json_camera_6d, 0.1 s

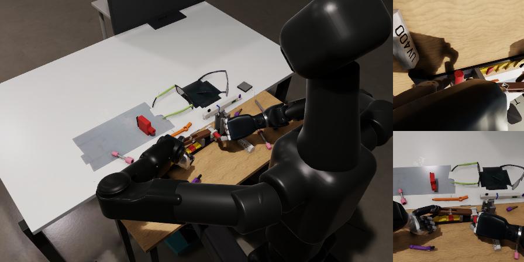R 93 22 1344, -53 41 75, -71 27 -65, 23, tips -31 86 170, -32 133 176, -33 99 117, -52 101 114, -69 103 109. L -46 38 1288, 30 -51 81, -22 79 58, 23, tips -7 89 173, -7 134 184, 6 98 122, 25 101 123, 44 103 122. Camera 1054, 0 -68 -74
{"right": {"position": [0.093, 0.022, 1.344], "rotation": [0.462, 0.874, -0.151, -0.714, 0.266, -0.648], "gripper": 0.023, "thumb": [-0.031, 0.086, 0.170], "index": [-0.032, 0.133, 0.176], "middle": [-0.033, 0.099, 0.117], "ring": [-0.052, 0.101, 0.114], "little": [-0.069, 0.103, 0.109]}, "left": {"position": [-0.046, 0.038, 1.288], "rotation": [0.928, 0.349, -0.131, -0.215, 0.788, 0.576], "gripper": 0.023, "thumb": [-0.007, 0.089, 0.173], "index": [-0.007, 0.134, 0.184], "middle": [0.006, 0.098, 0.122], "ring": [0.025, 0.101, 0.123], "little": [0.044, 0.103, 0.122]}}

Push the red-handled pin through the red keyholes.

{"right": {"position": [0.097, 0.014, 1.322], "rotation": [0.438, 0.863, -0.254, -0.746, 0.191, -0.638], "gripper": 0.030, "thumb": [-0.031, 0.086, 0.170], "index": [-0.032, 0.133, 0.176], "middle": [-0.033, 0.099, 0.117], "ring": [-0.052, 0.101, 0.114], "little": [-0.069, 0.103, 0.109]}, "left": {"position": [-0.046, 0.038, 1.288], "rotation": [0.928, 0.349, -0.131, -0.215, 0.788, 0.576], "gripper": 0.029, "thumb": [-0.007, 0.089, 0.173], "index": [-0.007, 0.134, 0.184], "middle": [0.006, 0.098, 0.122], "ring": [0.025, 0.101, 0.123], "little": [0.044, 0.103, 0.122]}}
